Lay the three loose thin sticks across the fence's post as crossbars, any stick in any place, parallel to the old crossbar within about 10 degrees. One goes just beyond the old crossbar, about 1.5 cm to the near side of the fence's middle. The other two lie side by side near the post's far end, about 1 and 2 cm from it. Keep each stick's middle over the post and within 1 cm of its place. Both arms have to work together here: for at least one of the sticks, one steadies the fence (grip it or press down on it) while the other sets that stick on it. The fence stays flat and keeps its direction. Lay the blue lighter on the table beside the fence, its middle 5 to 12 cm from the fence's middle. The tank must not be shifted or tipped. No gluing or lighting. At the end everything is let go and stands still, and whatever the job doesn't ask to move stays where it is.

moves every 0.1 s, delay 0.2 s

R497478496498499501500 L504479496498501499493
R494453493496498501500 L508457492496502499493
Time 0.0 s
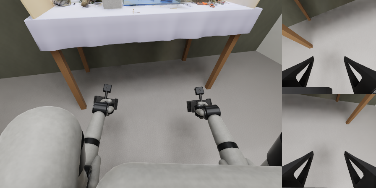C546 R591657381515565575598479498089e578606264 L449657384487565575598520499089e458606266

R492438495498497502492 L509441494498502499490
R493440495497497501492 L509444494497502499494
R494444492496498501491 L509448491496502498490
R493441494497497502495 L507445492496502499493
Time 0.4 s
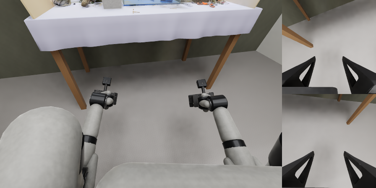C546 R588641378512570571598482501083e581605263 L452642381490569571598518497078e456605266

R493439495497497502493 L508443493497502499490
R493440494497497501500 L509444493497502498494
R491440494497497502493 L509444493497502498490
R492440494497498502495 L510443493497503498493
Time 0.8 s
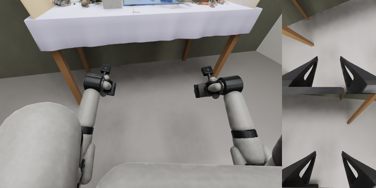C546 R585619374508575565599485506073e585600268 L455621377492575566599516494064e453602270

R497439496501494501493 L506443495502505499490
R502462497500497499495 L497463496500501501493
R504481498497503498500 L497482497497497502500
R495473496499498501500 L504473496499502500500
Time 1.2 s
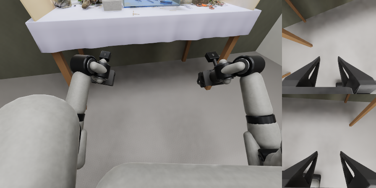C545 R582597374501577564599488512063e592588276 L459600377499576565599511489051e449592278

R497475496499499501500 L505478495498502499500
R500481497497502499500 L501484496497498501500
R499469497499498500495 L502471496500501500493
R497474496498499501495 L505477494498502500493
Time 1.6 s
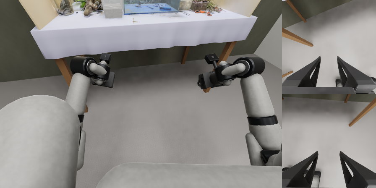C546 R581601371502579562599489512062e591589273 L459604376500578563599511487049e446593278

R501482497497503498500 L500484496497498502500
R500470497499499500500 L502472496500501500500
R496475496498498501500 L505477495498501499500
R501482497497503498500 L502484496496499501500
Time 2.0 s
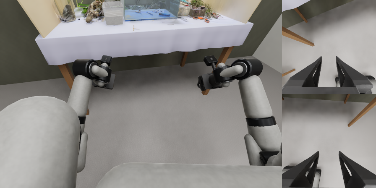C545 R577603369499580560598490514057e589589272 L458606373499579561599510487041e446593275

R500469497500499500500 L502472496499502500494
R496475496498499501500 L504476495499501499494
R501482497497503499500 L501483496497498501500
R500470497499498500500 L503473495499501500500
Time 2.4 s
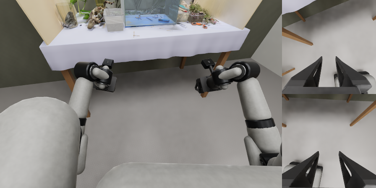C546 R578608367497581558598492516057e592592270 L462611371502581559599508485037e448596274

R497475496498498501500 L504476495499501500500
R499482497497503498500 L501483496497498502500
R498470497500499500491 L503474495499501500493
R496475496498498501491 L505477494498502499493
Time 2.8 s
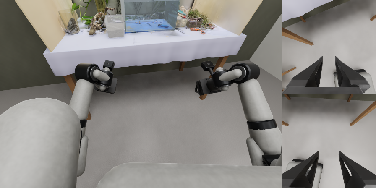C546 R582608366497583556598492517057e596590269 L466612370502582558599508485035e452595274

R501482497496503499500 L501483496497498501500
R499469497499499501500 L501472496499501500500
R496473496498498501500 L505477495498502499500
R500481498497503498500 L501484496497498502500
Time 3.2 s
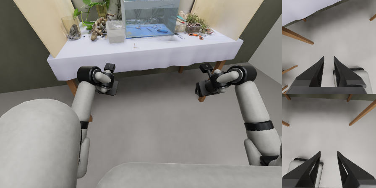C546 R576612364495584554598494519047e592591269 L463616367502583555599506486028e450596270

R500470497499499500495 L503472495500501500493
R496474496498498501495 L506476494498502499493
R500482497497503498500 L501483497497499502500
R499470497499499500500 L501473496499501500500
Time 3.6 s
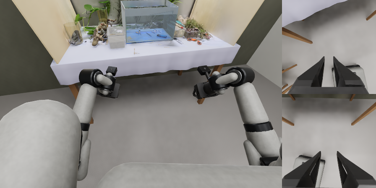C546 R576615364493585551598496519044e592593269 L467619368506585553598505483023e450598273

R496475495498498501500 L505475496499501499500
R501483497497503498500 L501482497498498502500
R500470497499499500500 L502473495499501500493
R496474495498498501500 L506476493496501499493
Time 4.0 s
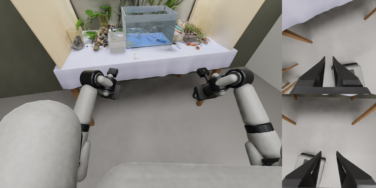C546 R573618361493586550598496519043e590593266 L464622366505586552598505482021e447599271

R500483497497502498500 L500483496497499502500
R499470497499499500500 L502472496499501500500
R496474496498499501500 L505474495497500500500
R500482498497502498500 L501483497498499502500
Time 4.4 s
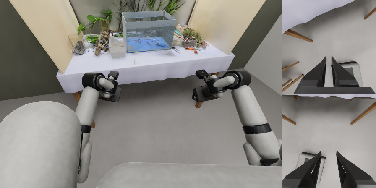C546 R573621362491588547597498522043e592594268 L467626364505587549599503483014e451600270

R500470497499499500491 L502472495499501500494
R497474496498499501491 L505476493497500500494
R501480498498502498500 L501483497
R500470497499498500500 L503472496499501499500
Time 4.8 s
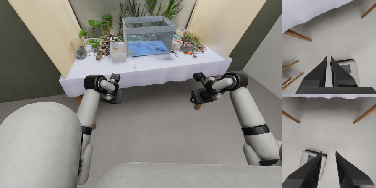C546 R567625360489589544597501523035e587597268 L464631364507588546598502481009e446602270

R496474496498498501500 L505476494497500499500
R499482498498502498500 L500483498
R498485493500498499495 L503478494497500501500
R496483486501492502495 L508470490499504499500
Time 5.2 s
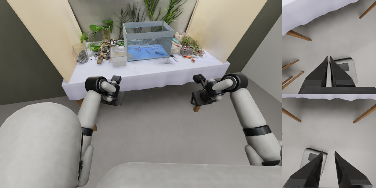C546 R569625358490590542597500523033e591593266 L467631363508589544598501481007e448600270

R501487489501494502500 L506474492498502500500
R501486491502494501500 L505474492497501501500
R498492488503491502500e521468481 L513486481498505500493
R503498484504489502500e527473477 L520494472500509500493
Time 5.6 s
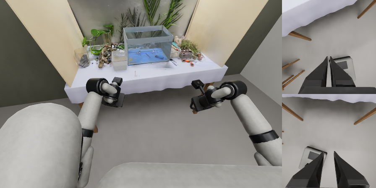C545 R567630356485589542595502530028e595590263 L468631362510590543598499479007e447600270

R502502485505489502500 L522503468501511499500
R503505484505489502495 L519510469502511499500
R502506485505489502495 L522511470503512498500e484502471
R502507485504489502500 L522512469503512498500e486501472
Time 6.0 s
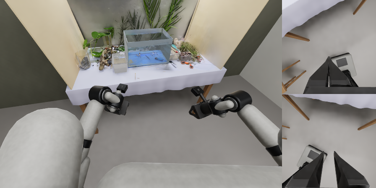C546 R572637350473586544589504545027e612587254 L481637350514590542595500470000e452603260

R501507485504489502500 L522512469503511498500
R501505485505488502500 L522512469503512498500
R500506484505488502500e517477487 L521511469502512498500
R499507483505488502494e516477489 L520511469502512499500
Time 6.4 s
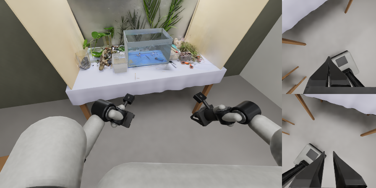C546 R573640344463582545581505558023e619580247 L490642339523587543589499455000e445602249

R499507483504488503494 L522511470503512499500
R498506484504489503500 L520510471503511498500
R498505488502493502500 L512506480501507499500
R499505490501494501500 L511504484501506499500
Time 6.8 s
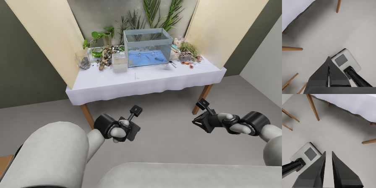C546 R573642339453577544571503571017e624573242 L498647328532585543581499442000e438598243

R499502493503494501500 L513502486502506499500
R501502494503495501500e506489500 L512503485502506499500
R501504493501495501500e505489502 L510502487501505498500
R501502495501496501500 L509501489501505498500
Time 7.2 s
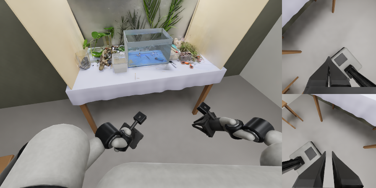C546 R572644335448574543565502576017e625571240 L502649322535584542576500435000e434595241

R500501496501497501500 L508500491501504499500
R500502496501498500500 L508500491500503499500
R500501497501498501500 L508500492501503499500
R500500498502497501500 L508499492501504499500
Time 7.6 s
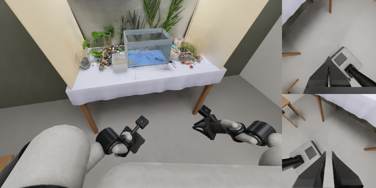C546 R572645333445573541561501579017e626568240 L504651318538583541573500432000e433593240

R501500498502497500500 L507500491500504498500
Re503494503 L505499494
Re503494504 L504498497e496497503
L504497497e497498503
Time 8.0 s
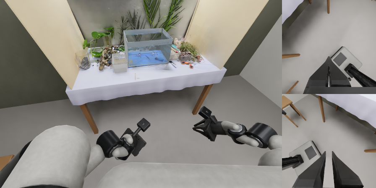C546 R572645332444572540559501581017e626568240 L506652316540583540571500430000e432592240

R500499501 L502497499
R500498501 L500497500
L501497500
hold
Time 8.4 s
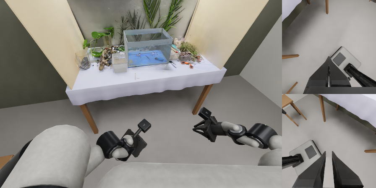C546 R572646331443572540558501581017e627567240 L507652315541582539570499429000e431592240

R501498502
hold
hold
hold
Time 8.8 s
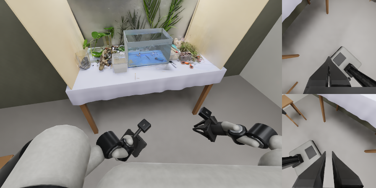C546 R572646332443572540558500581017e627566240 L506652315541582539570499429000e431592240

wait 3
B504503501
B508505500
B512508500
B515510499
B516511499
B517511499
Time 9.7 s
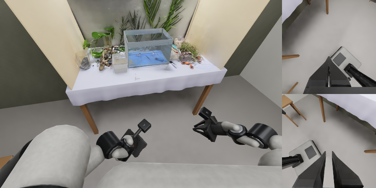C546 R572646332443572540558500581017e626566241 L506651316541582539570499429000e431592240

B517511499
B516511499
B516511499
B516511499
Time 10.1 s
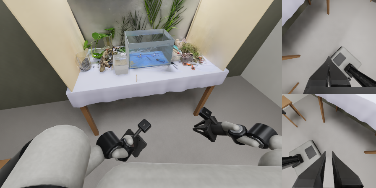C546 R569648329444572542560500580017e620569236 L502654314542582538568499427000e425594241

B516511499
B516511499
B516511499
B516511499
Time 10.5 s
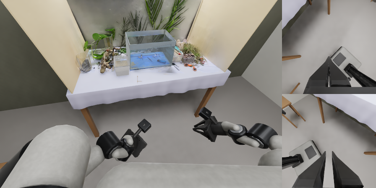C545 R570643334444572541559500581017e623563242 L504648318541582539569499428000e428588243

B516511499
B516511499
B517510499
B517510499
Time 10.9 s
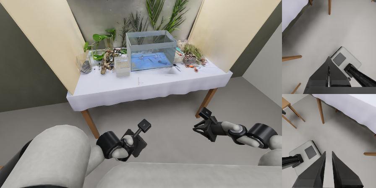C546 R570643330444572541559500580017e623564238 L504649315542582539569499428000e427589241

B517510499
B516511499
B516511499
B516511499
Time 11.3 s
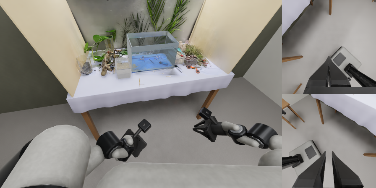C545 R570642334444572541559500581017e623562242 L504647318541582539569499428000e428587243

B516511499
B516511499
B516511499
B516511499
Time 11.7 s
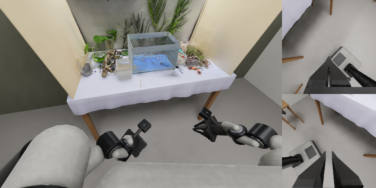C546 R567646332444572541559500580017e620566240 L501651317542582539569499428000e425591242

B516511499
B516511499
B516511499
B516511499
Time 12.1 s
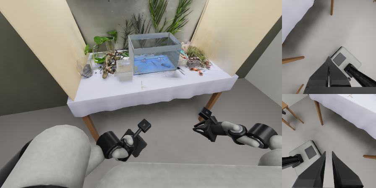C545 R565646333443572540558500581017e620566242 L500651317541582540570499429000e424591241

B516511499
B516511499
B517511499
B517511499
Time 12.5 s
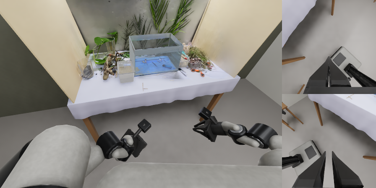C545 R568642332444572541559500580017e621563240 L502648316542582539569499428000e426588242

B517511499
B516511499
B516511499
B516510499
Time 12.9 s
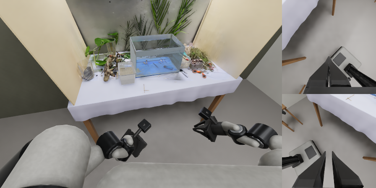C546 R567643335444572541560500580017e619564242 L501649319542582539569499427000e424589245

B516510499
B516510499
B516511499
B516511499
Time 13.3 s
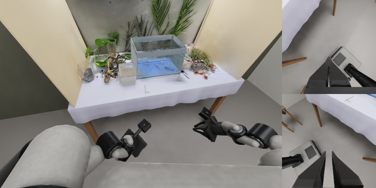C546 R568644331444572541559500581017e621564239 L502649316542582539569499428000e425590241

B516511499
B516511499
B516511499
B516511499
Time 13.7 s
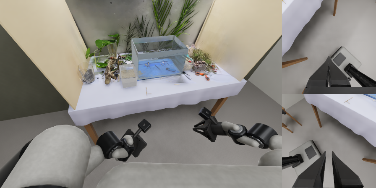C545 R568644331444572541559500581017e622565239 L502650315541582539570499428000e426590240

B517511499
B517511499
B517511499
B516511499
